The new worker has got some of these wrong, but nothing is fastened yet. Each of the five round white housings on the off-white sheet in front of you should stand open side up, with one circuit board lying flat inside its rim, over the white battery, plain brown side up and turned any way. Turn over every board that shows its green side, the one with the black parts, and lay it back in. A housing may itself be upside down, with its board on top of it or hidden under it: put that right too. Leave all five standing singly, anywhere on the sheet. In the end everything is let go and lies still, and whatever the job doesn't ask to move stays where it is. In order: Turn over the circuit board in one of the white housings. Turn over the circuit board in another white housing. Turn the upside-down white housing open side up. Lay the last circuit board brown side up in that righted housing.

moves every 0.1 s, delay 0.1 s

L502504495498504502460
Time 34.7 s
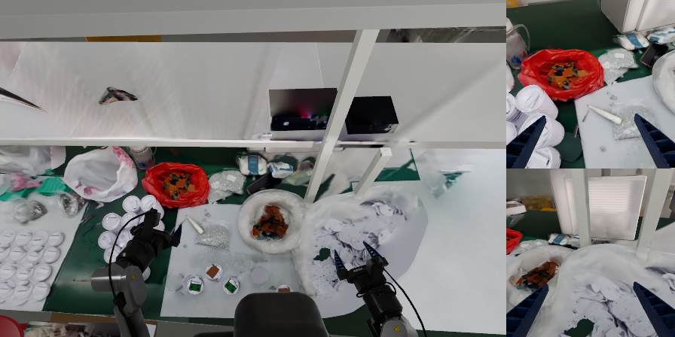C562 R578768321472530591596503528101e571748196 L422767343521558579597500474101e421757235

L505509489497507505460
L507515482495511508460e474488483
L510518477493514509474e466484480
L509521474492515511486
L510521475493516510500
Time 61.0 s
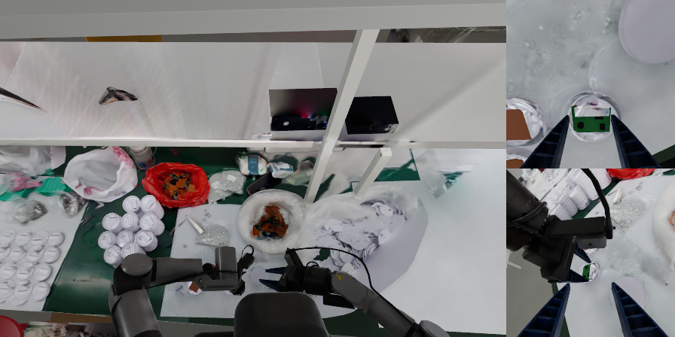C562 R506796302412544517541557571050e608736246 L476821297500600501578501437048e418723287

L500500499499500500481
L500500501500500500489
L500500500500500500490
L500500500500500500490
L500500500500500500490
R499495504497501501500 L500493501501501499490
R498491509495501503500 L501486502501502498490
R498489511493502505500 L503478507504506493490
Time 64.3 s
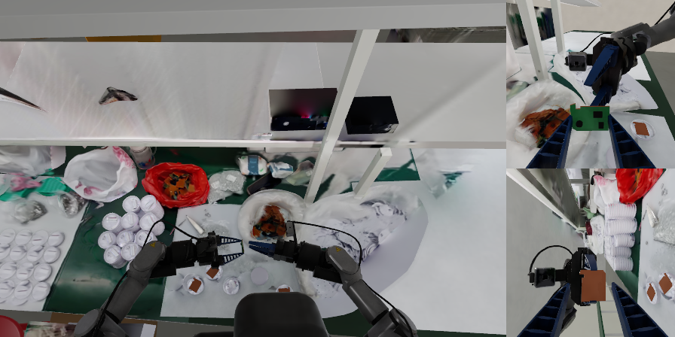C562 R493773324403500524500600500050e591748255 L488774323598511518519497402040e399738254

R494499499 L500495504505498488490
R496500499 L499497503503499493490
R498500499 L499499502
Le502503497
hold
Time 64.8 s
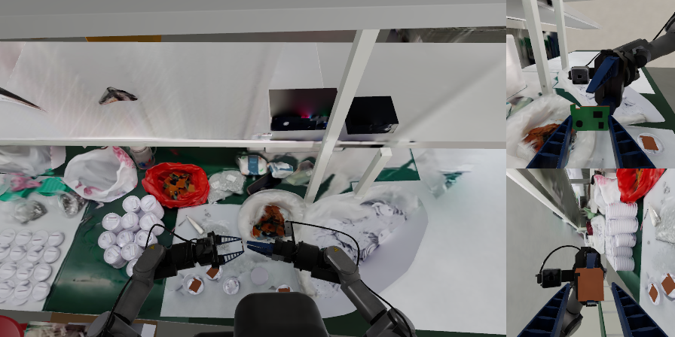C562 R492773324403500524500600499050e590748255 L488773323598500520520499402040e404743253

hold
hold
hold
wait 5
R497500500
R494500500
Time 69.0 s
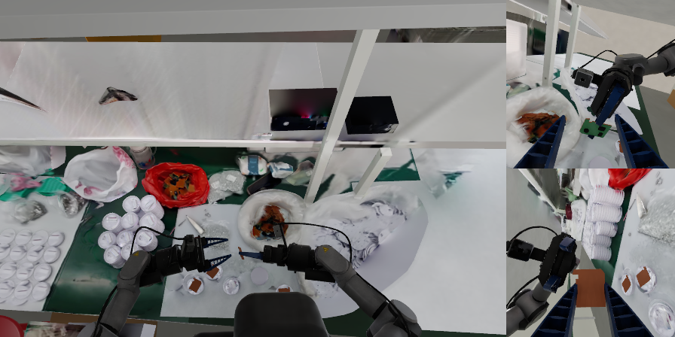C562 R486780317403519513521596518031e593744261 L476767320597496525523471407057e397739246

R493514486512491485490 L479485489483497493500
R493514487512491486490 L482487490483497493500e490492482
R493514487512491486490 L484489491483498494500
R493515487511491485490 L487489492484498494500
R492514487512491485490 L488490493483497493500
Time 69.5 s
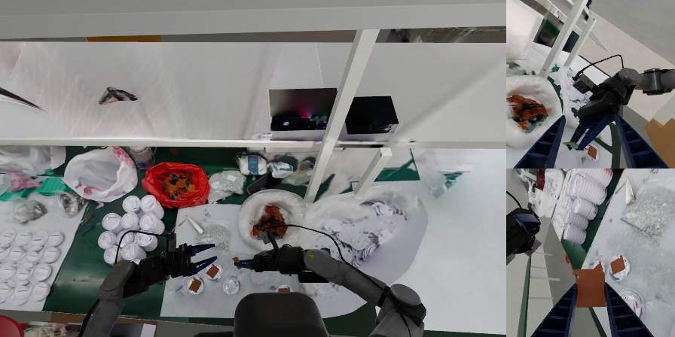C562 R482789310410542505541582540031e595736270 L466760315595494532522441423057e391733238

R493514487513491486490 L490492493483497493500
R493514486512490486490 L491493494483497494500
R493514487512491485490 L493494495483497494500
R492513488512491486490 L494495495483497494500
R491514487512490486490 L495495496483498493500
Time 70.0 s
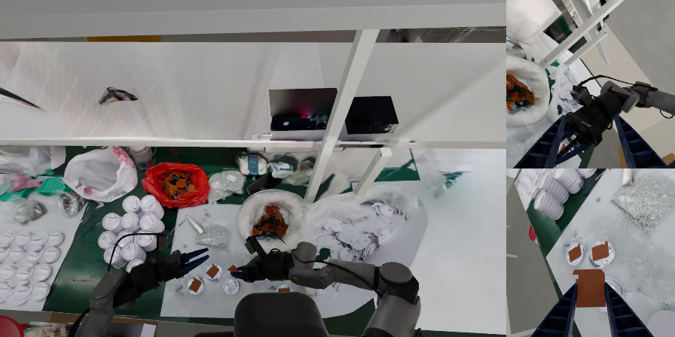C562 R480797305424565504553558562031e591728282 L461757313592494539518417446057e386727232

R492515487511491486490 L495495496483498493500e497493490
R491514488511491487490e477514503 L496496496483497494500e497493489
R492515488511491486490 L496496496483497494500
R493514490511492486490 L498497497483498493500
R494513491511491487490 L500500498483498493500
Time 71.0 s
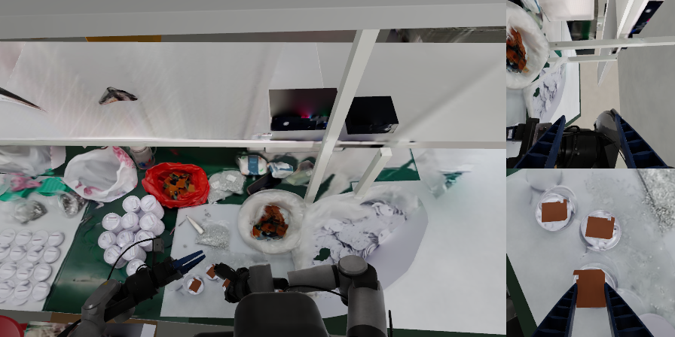C562 R476811297459590517547505588031e567735288 L458755312587500550500400500057e382718227

R500506499503498496490
R499505499
R500505500
R500506499
R500506499
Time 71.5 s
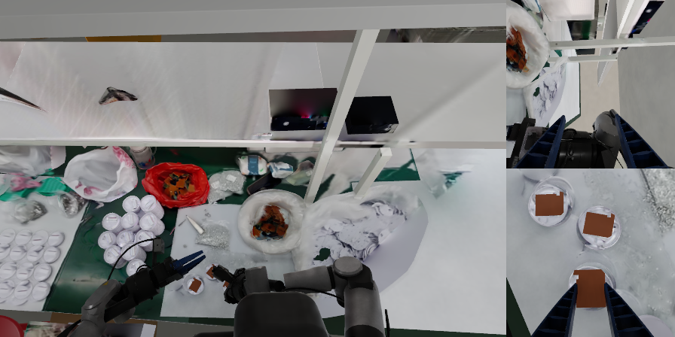C562 R476813297462591519545501589031e565736287 L458755311587500550500400500057e382718227

R500506500
R500505500
R499503500
hold
hold
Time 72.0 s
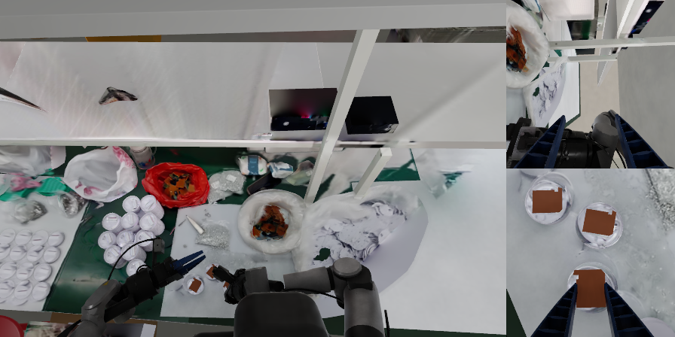C562 R476815297462591518545501589031e565737287 L458754311587500549500400500057e382718226

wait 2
R501502500
R502504500
R503505501
R504505501
R503505501
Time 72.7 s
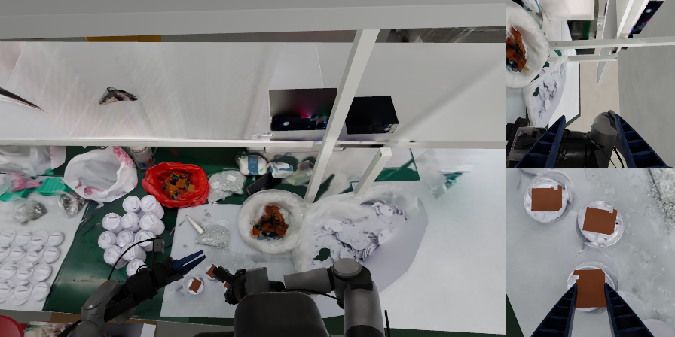C562 R476817297462591518545501589031e565737286 L458754311587500549500400500057e382718226

R502505501
R501505501
R500505500
R500505499
R500503499
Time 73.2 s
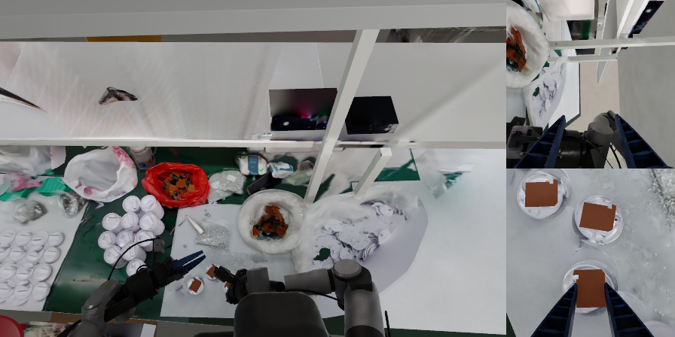C562 R476819297462591519545501589031e565738286 L458754311587500549500400500057e382718226

R500503500
R500503500
R500502500
hold
hold
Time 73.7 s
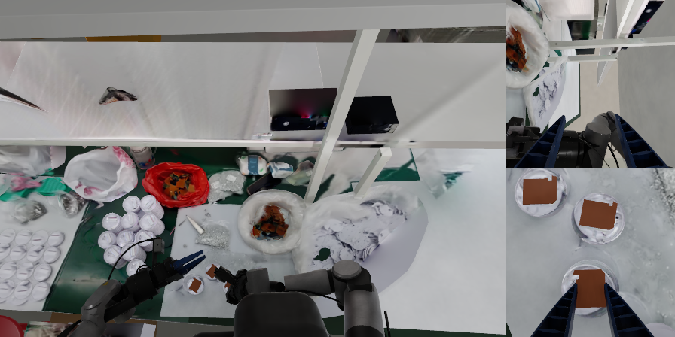C562 R476820297462591519545501589031e565738285 L458754311587500549500400500057e382718226

hold
hold
R500500500500500500514
R500500500500500500512
R500500500500500500509
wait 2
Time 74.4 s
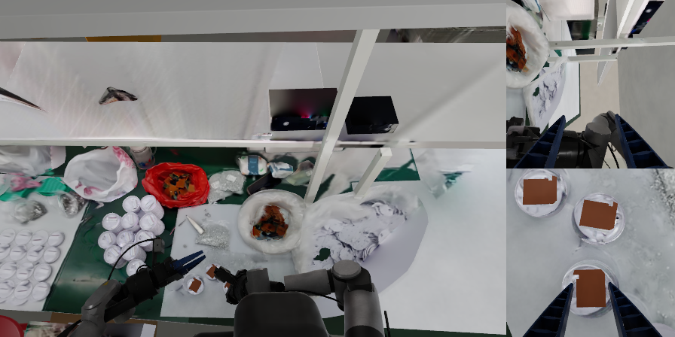C562 R476820297462591519545501589042e565738286 L458754311587500549500400500057e382718226

hold
R501494500500499499500
R503487501
R510483505499497496500
R517484508498495493500
R520487512499495493540
R521491512499495493540
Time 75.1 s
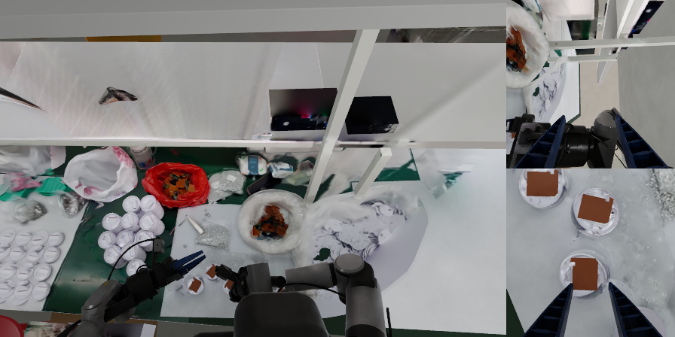C562 R481815298468594514540500592049e566733289 L458754311587500549500400500057e382718226

R523495511499495492526
R523496512499495493507e506490505
R523498511498495493500e505492504
R522499510498496492500
R518499510498495492500
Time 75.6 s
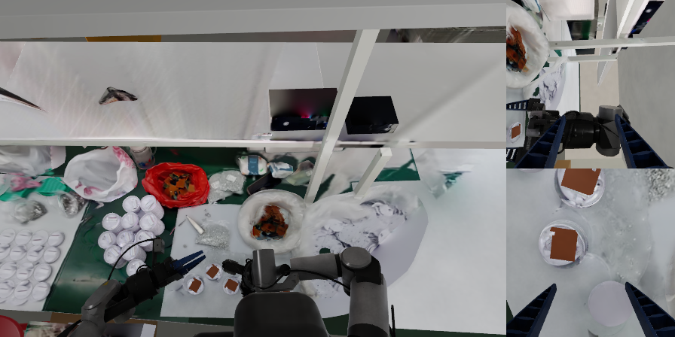C562 R492813302479597508530499595082e568727293 L458754311587500549500400500057e382718226

R516500509498495492500
R515501507498495492500
R513501505498495492500
R507501504499497495500
R506501503499497496500
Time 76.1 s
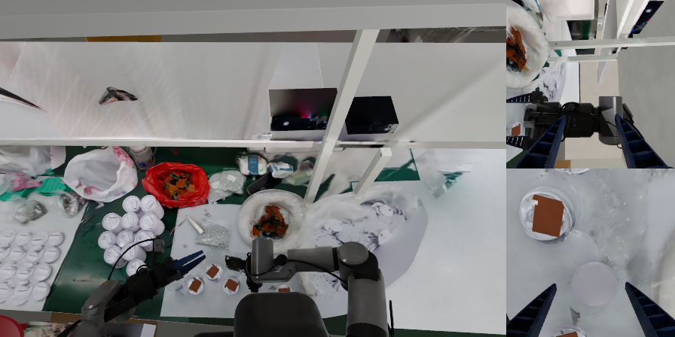C562 R500814305491600503521499598082e566723295 L458754311587500549500400500057e382718226

R508501502498496494500e489489507
R506501503499497495500e490487507
R503501505500498497500
R504502502500498497500
R504502501
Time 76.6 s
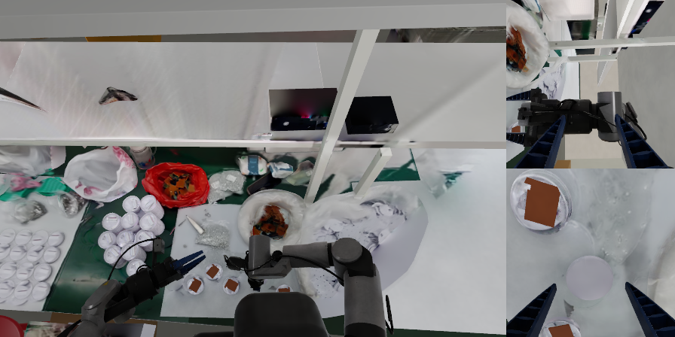C562 R502815307499600500516500599082e562720298 L458754311587500549500400500057e382718226

R503503500
R502504501e496495503
R501505501e495495503
R501502502
hold
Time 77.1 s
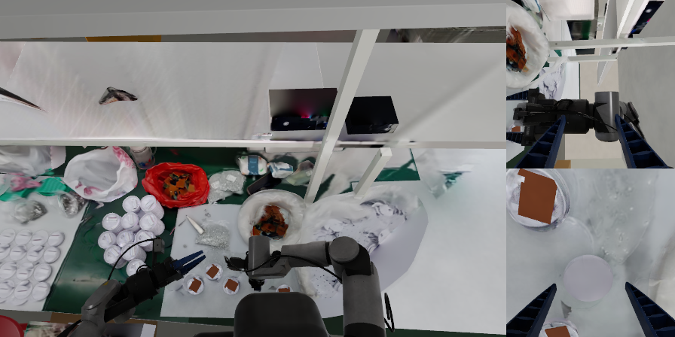C562 R503817307500600501515500599082e561719298 L458754311587500549500400500057e382718226

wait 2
R500501499
R500503497
R501505497
R501505497
R501505498
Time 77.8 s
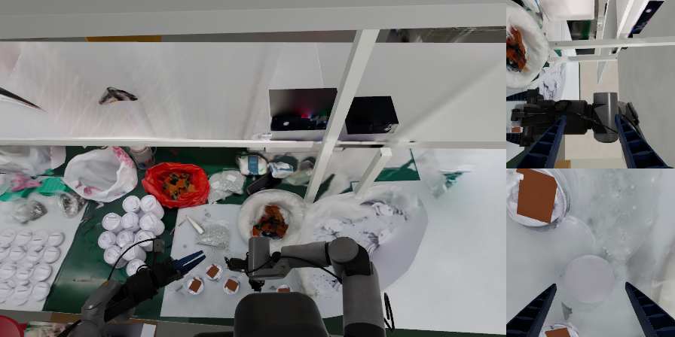C562 R503818306500600500515500599082e560719298 L458754311587500549500400500057e382718226

R500505499
R501506499
R501504500
R501504500
R500505500
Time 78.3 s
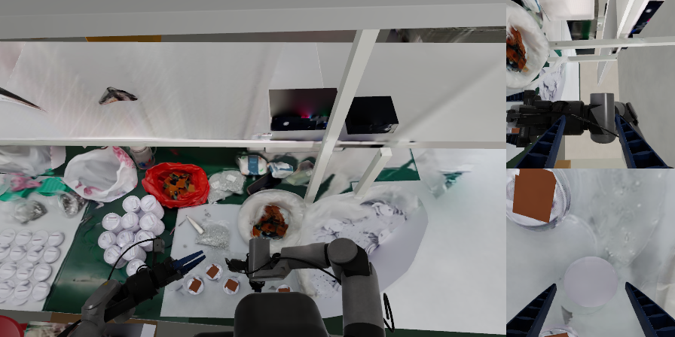C562 R503820306500600500515500599082e560721297 L458754311587500549500400500057e382718226

R500505499
R500504499
R500504500
R501504500
R501504500
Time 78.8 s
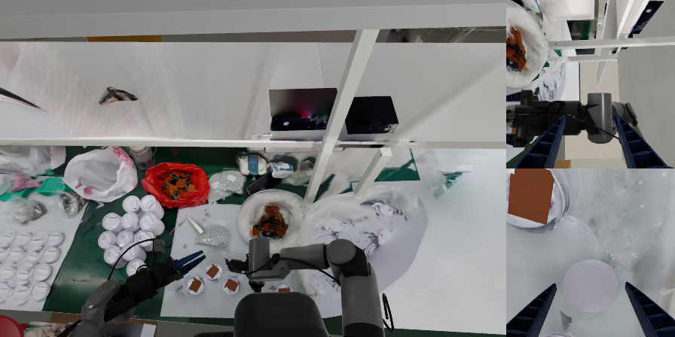C562 R503822306500600500515500599082e560721297 L458754311587500549500400500057e382718226

R500503500
hold
hold
hold
R501500499499500500471
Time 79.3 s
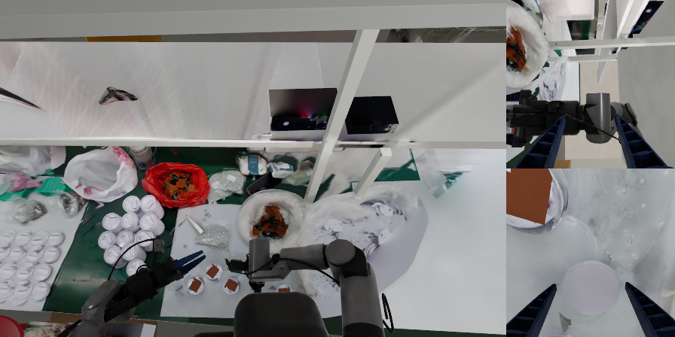C562 R503822306500600500515500599082e559722297 L458754311587500549500400500057e382718226

R501500499499500500471
R501500500500500499483
R501500501500500499488
R500500501500500500488
R501500501500500500488
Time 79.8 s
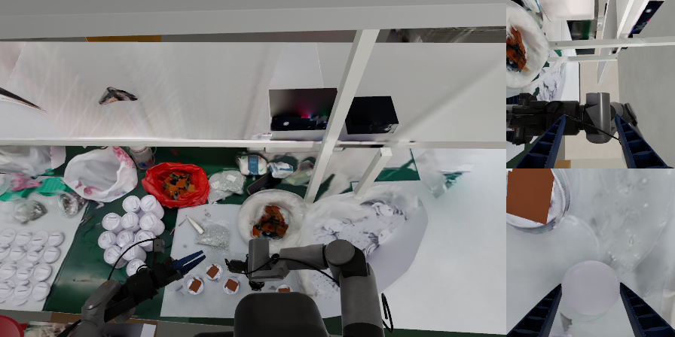C562 R503822305500600500515500599066e560722297 L458754311587500549500400500057e383718227

R500493501500500501490 L506503503500502500530
R500486501501499503490 L511507505500503500530
R499475505502497510490 L518510509500505500518
R499469508504495517490 L522513511500506500500
R501467511504495519490 L525513512501506500500
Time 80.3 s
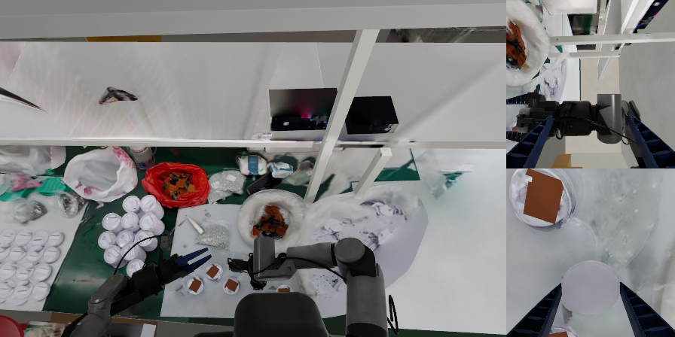C562 R503816307490599502512499599066e567719297 L463758314589501545500400501086e384722232

R501468509503495519490 L525513511500507499500
R500468511503496519490 L525513511500507499500
R501468511502497520490 L525513511501506500500
R501468511501498520490e541494478 L526512510500506500500
R502469512501499519490e536496477 L526512510500507500500
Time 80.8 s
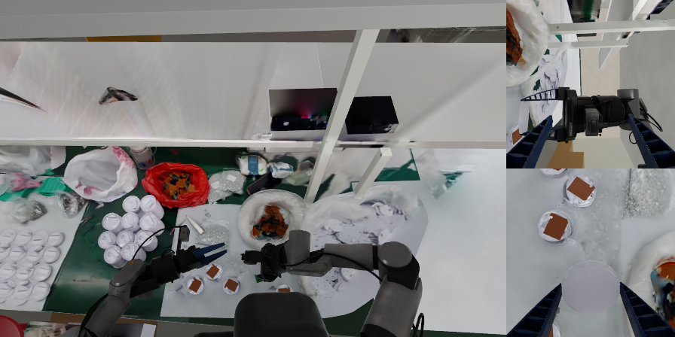C562 R502800312456589505504496600066e590711291 L476765319594500535500400501086e391731244

R501472511501500520490 L525512510501507500500
R502474512501501520490 L525511509500507500500
R503478512500503520490 L522509507500507500500
R502480511500505520490 L520508506500506500500e520512519
R503484509500506519490 L518508505500506500500e519510517
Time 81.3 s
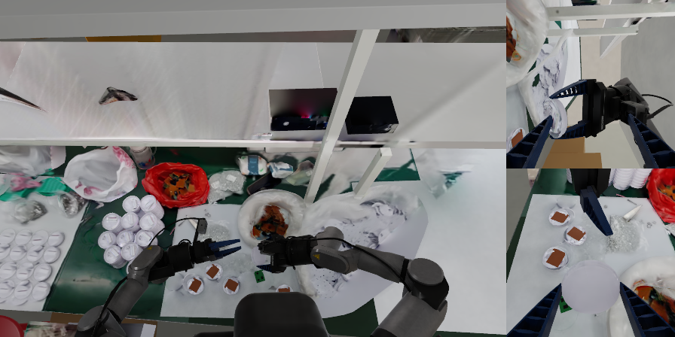C562 R501786318426567507504495600066e604712280 L487770323597500524500400501086e399737256

R503486508500506519490 L516505505501506500500
R502487507500508519490 L514504504501507500500
R501489505500508519490 L513504502500507500500
R501495502500505512490 L508503501500504500500
R501495503500506512490 L507502501500504500500
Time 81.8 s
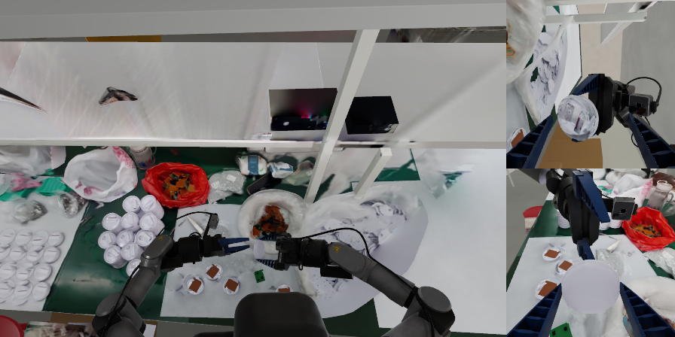C562 R502779321410541516516496599066e608726265 L494772325599500513500400500086e408740265

R500491504501507515490 L508502500500505501500
R501495502499506511490 L507501500500504500500
R501496502500505510490 L506501499
R500492503503506512490 L506502499500502500500
R501495502501506512490 L506500499
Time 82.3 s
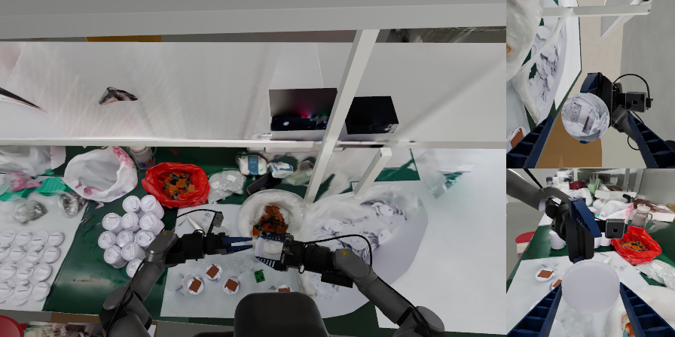C562 R502776323406519527527497596066e603738253 L497773325600500508500400500086e411740269

R501495503501506512490 L506500499
R501494504502507512490 L506501498
R501494503502507513490 L506501498
R501496502501504508490 L504501498
R501498502500502503490 L503501498
